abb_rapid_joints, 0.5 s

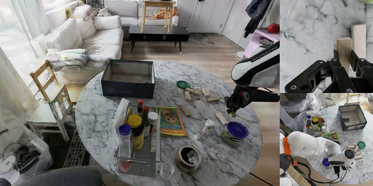R joints -2 25 -28 -124 22 145 -10, 478 -288 55, -2 1 -100, 59 80 0, 25. Camera 369 454 597, 59 -51 -63, -63 -78 5
MoveAbsJ [-2.5,25.5,-27.8,-123.8,22.2,144.7,-10.4], vmax, fine, tool0;
g_MoveTo 24.7;

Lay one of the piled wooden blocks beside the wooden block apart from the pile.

MoveAbsJ [-7.1,25.7,-24.2,-127.2,23.5,150.0,-21.0], vmax, fine, tool0;
g_MoveTo 0.0;
